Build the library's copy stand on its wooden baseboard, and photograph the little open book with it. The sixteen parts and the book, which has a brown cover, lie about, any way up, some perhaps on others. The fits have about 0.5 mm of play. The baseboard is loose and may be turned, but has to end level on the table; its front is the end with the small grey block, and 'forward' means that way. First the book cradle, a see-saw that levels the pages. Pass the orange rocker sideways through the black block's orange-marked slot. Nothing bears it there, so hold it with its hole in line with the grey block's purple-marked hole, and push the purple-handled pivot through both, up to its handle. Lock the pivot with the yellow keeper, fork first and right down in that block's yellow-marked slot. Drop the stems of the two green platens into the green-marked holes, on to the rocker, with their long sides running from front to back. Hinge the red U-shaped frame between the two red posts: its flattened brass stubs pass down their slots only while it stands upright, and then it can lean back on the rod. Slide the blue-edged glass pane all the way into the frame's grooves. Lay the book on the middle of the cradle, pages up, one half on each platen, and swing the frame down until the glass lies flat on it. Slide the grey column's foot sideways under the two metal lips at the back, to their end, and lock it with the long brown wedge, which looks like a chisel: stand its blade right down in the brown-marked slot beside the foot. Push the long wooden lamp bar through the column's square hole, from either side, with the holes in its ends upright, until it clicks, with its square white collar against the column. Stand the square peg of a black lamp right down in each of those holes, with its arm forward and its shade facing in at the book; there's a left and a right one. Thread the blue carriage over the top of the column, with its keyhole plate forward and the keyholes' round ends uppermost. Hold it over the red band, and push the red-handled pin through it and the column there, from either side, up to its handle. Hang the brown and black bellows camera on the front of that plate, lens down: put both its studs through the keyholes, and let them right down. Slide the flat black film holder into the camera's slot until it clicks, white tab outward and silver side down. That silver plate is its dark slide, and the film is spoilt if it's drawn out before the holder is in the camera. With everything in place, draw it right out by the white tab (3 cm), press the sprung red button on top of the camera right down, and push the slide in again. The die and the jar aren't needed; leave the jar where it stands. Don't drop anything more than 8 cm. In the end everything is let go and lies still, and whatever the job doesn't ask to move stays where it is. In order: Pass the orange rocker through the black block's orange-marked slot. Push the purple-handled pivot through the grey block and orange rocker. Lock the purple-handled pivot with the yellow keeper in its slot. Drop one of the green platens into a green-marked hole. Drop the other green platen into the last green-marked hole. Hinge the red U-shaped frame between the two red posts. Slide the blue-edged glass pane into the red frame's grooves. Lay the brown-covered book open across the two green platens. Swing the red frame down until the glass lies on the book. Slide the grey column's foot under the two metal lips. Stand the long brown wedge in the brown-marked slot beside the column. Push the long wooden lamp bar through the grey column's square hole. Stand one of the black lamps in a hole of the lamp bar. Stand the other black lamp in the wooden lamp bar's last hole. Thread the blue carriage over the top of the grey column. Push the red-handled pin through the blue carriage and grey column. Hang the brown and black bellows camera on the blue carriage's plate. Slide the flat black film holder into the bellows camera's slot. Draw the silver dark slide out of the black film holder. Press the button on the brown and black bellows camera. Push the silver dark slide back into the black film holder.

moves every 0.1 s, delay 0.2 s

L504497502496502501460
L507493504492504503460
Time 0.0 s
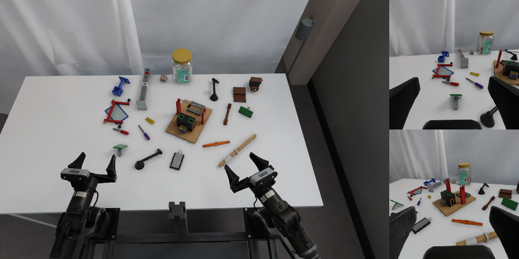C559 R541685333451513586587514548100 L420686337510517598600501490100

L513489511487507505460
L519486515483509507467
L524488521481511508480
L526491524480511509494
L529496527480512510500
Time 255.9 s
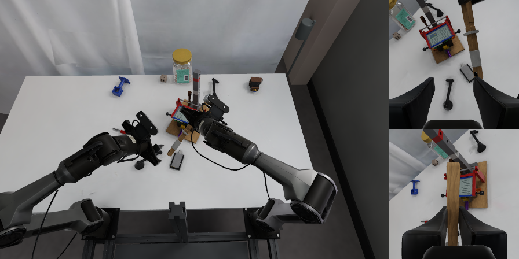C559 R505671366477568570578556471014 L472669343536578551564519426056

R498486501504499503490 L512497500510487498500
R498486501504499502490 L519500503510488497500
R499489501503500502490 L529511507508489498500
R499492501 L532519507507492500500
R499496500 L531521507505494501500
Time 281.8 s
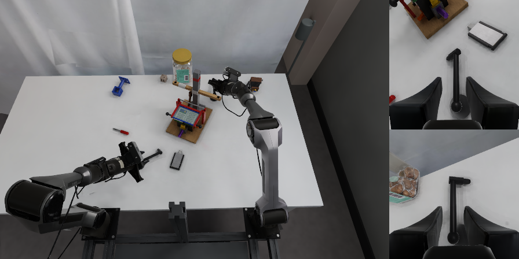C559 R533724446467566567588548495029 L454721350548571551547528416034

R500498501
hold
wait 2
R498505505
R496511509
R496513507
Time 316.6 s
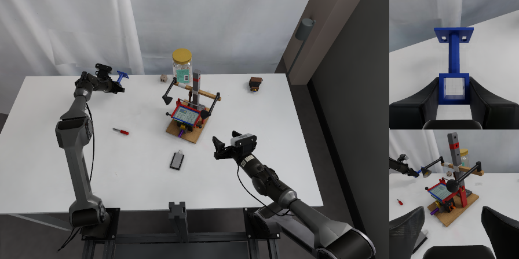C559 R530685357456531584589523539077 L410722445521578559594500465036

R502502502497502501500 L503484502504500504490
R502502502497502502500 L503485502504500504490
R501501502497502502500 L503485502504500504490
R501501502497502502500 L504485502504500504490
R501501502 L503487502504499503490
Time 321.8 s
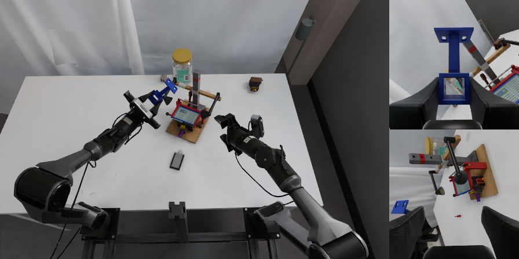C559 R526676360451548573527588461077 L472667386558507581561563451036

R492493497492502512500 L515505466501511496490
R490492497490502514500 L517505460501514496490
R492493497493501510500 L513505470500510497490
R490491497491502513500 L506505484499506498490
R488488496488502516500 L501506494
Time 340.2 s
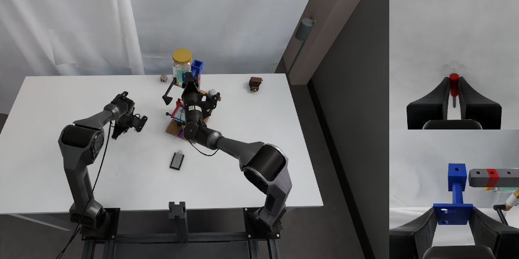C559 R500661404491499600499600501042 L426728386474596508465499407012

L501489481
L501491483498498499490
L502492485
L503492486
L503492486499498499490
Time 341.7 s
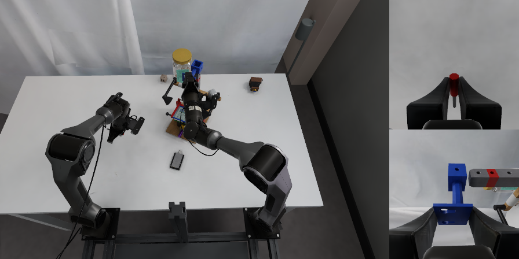C559 R500661404491499600499600501042 L426720378476597508467500406012

hold
hold
L501496491501492497490
L502491481501485494490
L505489484502480491490
L507489491503478490490
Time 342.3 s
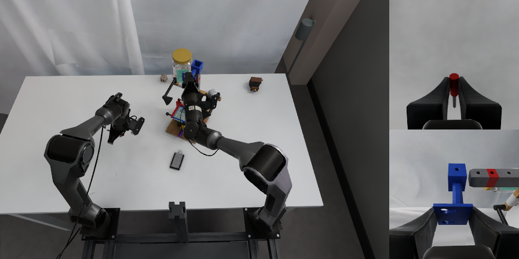C559 R500661404491499600499600501042 L427719375478597507471500404012

L509490500503477490490
L508491503503476490490
L509490508503476489490
L510488512504477489490
L511486515504477489490
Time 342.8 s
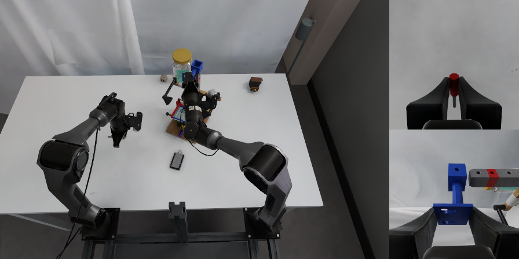C559 R500661404491499600499600501042 L431715372489599504502505400012

L511485516503477489490
L510485517503477488490
L510486518502477488490
L510486519502477488490
L511486520501477488490
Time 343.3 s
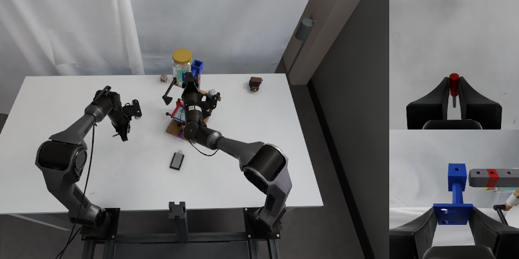C559 R500661404491499600499600501042 L435710376502600507534506406012

L511487520501477488490
L511488520500477488490
L510487520500477488490
L510486520500477487490
L510486520500477487490
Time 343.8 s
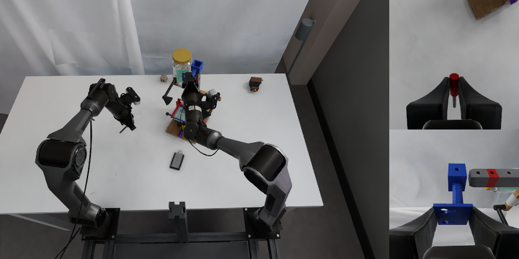C559 R500661404491499600499600501042 L440704382516598511562499421012

L511486521500477487490
L511486521500477488490
L511485522499477488490
L511485521499478488490
L512485520499478487490
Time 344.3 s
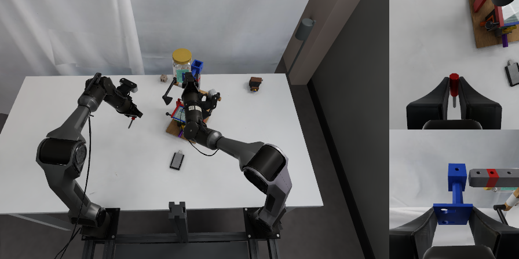C559 R500661404491499600499600501042 L445698388528595517582486445012

L512486519498478487490
L512486521498477487490
L512486522498477488490
L512485522499477488490
L513485522499477487490
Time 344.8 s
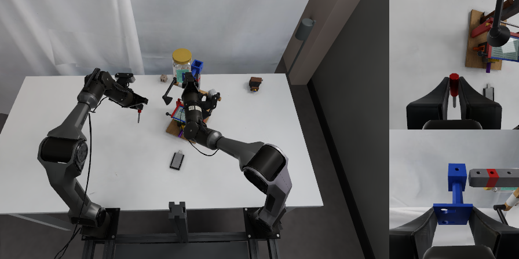C559 R500661404491499600499600501042 L450692393537590522591470473012

L515485522499477487490
L516486521499477487490
L516486521498477487490
L516486521498478487490
L516485521498478487490
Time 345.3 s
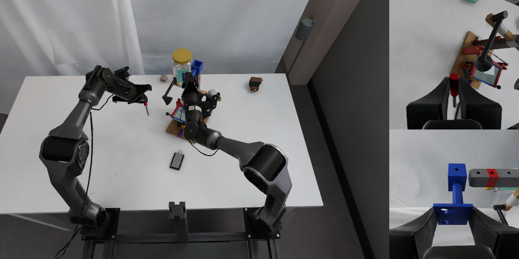C559 R500661404491499600499600501042 L455687397542586530589455504012

L516485521498478486490
L517485522498478486490
L517485523497478485490
L518485523497479485490
L518484525497479485490
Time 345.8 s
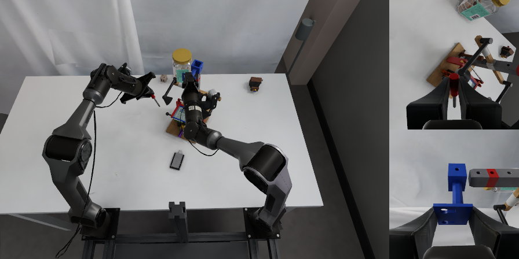C559 R500661404491499600499600501042 L462683402546580537574442533012

L519484526497480485490
L522483531497480484490
L523484534497480484490
L524489540498483487490
L522493541499487491490
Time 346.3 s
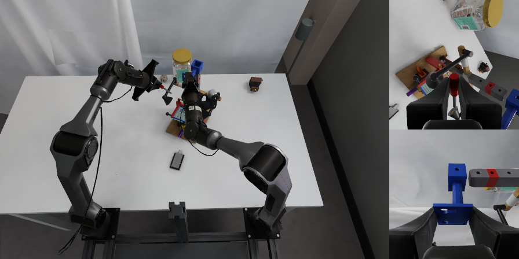C559 R500661404491499600499600501042 L470678409550574544549434556012

L516497536500491495490
L512502529501494498490
L510505523501496499490
L509504520502497500490
L507504517502497500490
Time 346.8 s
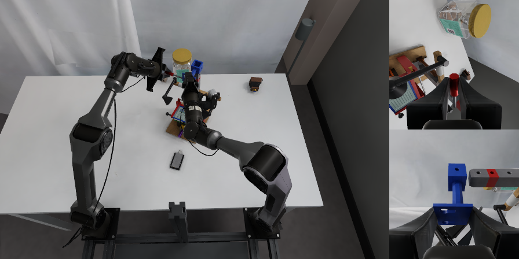C559 R500661404491499600499600501042 L479676421551570549532431565012

L505503515502497500490
L503501512
L503499508
L505498504
L506498502
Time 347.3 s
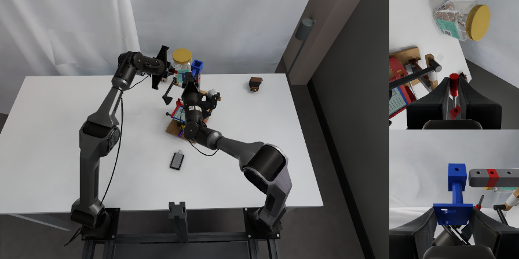C559 R500661404491499600499600501042 L482678426551570550529431567012

L507498502
L504498504503500501490
L501497505503499501490
L499497506503499501490
L499497506503499501490
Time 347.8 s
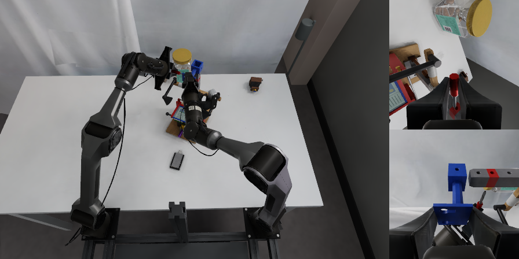C559 R500661404491499600499600501042 L485679424551570550529432567012

L499498506503500501490
L499498506503500501490
L499499505
L499499504
L499499502
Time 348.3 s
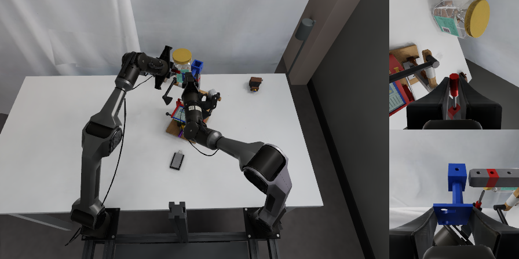C559 R500661404491499600499600501042 L485678425550570551529431566012

hold
hold
hold
hold
hold
hold
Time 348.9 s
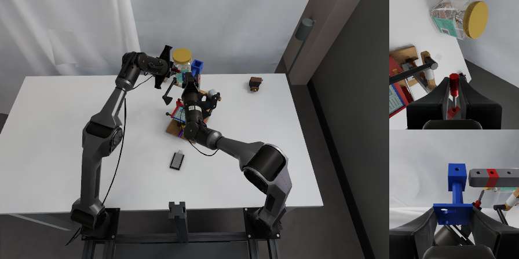C559 R500661404491499600499600501042 L485678426550570552530430565012

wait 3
L500498500
hold
R500503499499501499490
R501506499
R501506499
R501506499
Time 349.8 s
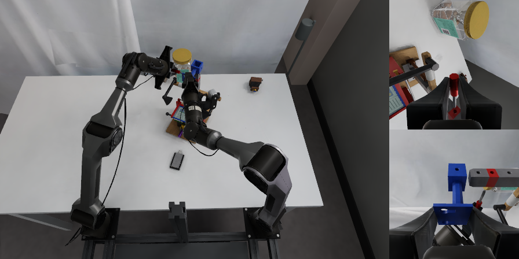C559 R500661404491499600499600501042 L484679426549570552530431565012

R501507499
R501509499
R501511500
R501509500
R501506499
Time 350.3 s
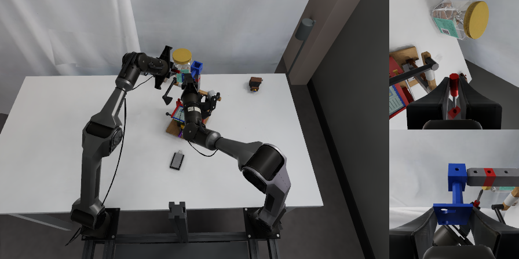C559 R500663404492499600500600501042 L484678426549570552530430565012

R501503499
R501502499
R501502499
R501502499
R500502499
hold
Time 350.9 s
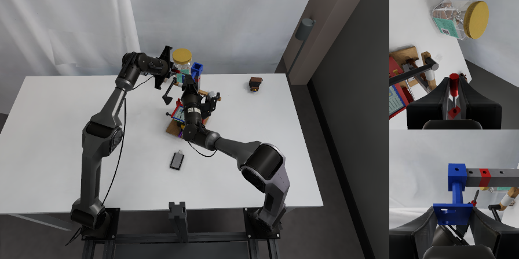C559 R500664404492500600500600500042 L484678426549570552530430565012

hold
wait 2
R501503501500499499490
R502505501
R501507501
R501509501
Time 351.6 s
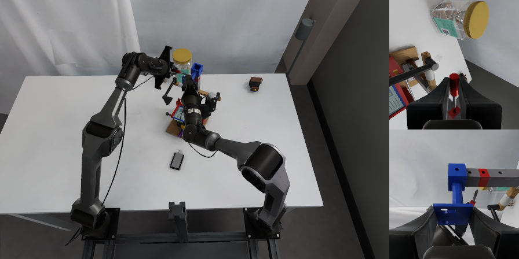C559 R500665404492500600500600501042 L484678426549570552530430565012

R501508502
R501509501
R501509501
R500507501
R500508501
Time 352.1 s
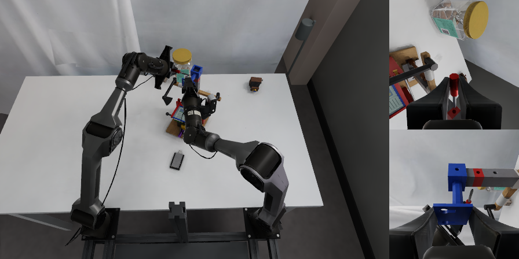C559 R500668403491499600501600501042 L484678426550570552530430565012

R500508501
R500507501
R500508501
R500509500
R499508500
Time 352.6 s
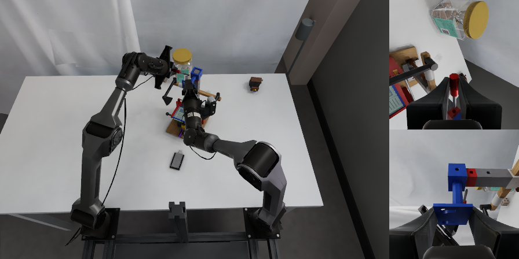C559 R500670404491499600501600501042 L484678426550570552530430565012

R499508500
R500508500
R500507500
R500507501
R500507501
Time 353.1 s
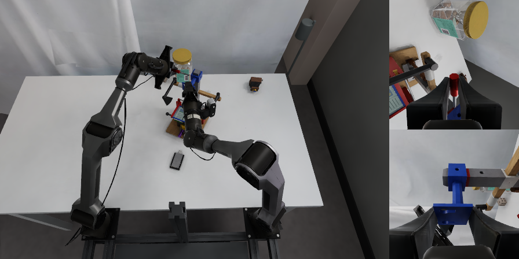C559 R500674404491500600501600500042 L484678426550570552530430565012

R500505501
R500503500
hold
hold
hold
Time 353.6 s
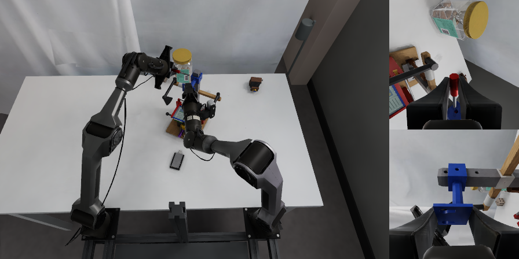C559 R500675404491500600501600501042 L484678426550570552530430565012

R500503501 L502500499500500499490
R500504501500501501490 L504500498501501499490
R500504501 L504500498
R500502500 L504502498
L504504498
L504505498
L504505498
L503504498
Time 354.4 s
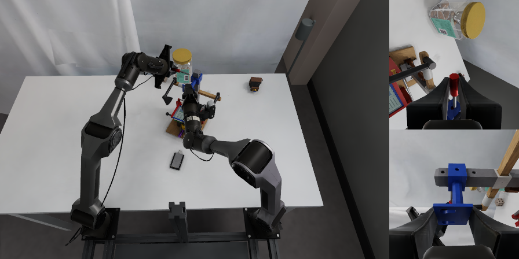C559 R500677404492499600500600501042 L484677426550569553529429564012

L502502499
hold
hold
hold
L501501500
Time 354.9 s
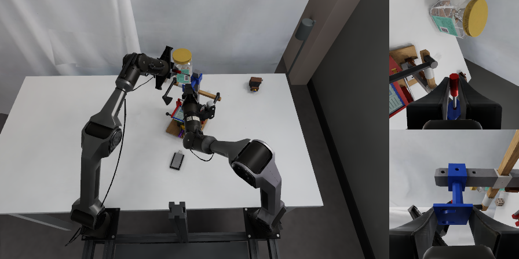C559 R500676404492499600500600501042 L485678425550569552530430564012

L501502500
L502501499
L503500499
L504499498
L505498498
L503498499
L501498500
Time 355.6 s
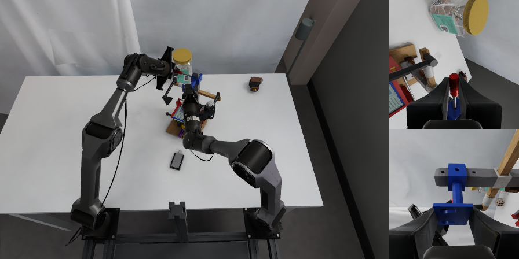C559 R500677404492499600500600501042 L487679425551569552530429564012

L499498501
L499498501
hold
hold
L499502500
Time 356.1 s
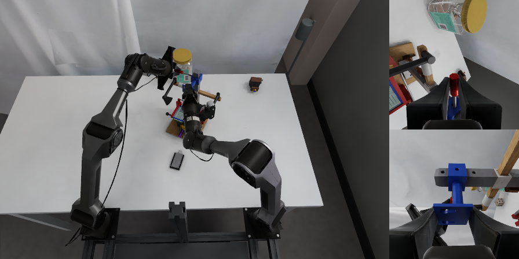C559 R500677404492499600500600501042 L488678425551568552530429564012

L499502499
L500502499
L500502499
L500502499
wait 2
L498501501
L495501502
L494502503
L494503504
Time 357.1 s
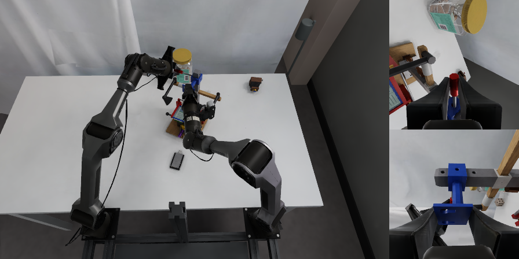C559 R500677404492499600500600501042 L487678425551569552530429564012

L495504503
L494505504499501500490
L498503502
L502500500
L503500500
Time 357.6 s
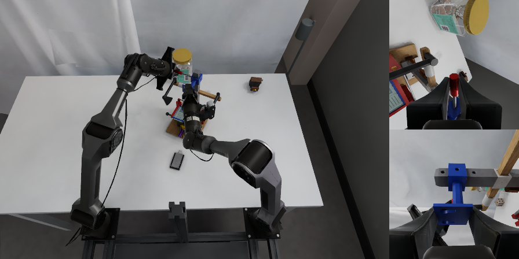C559 R500677404492499600500600501042 L486678425550569551531430564012

L503499500501500499490
L504499500
L504500500
L503498501
L501498502
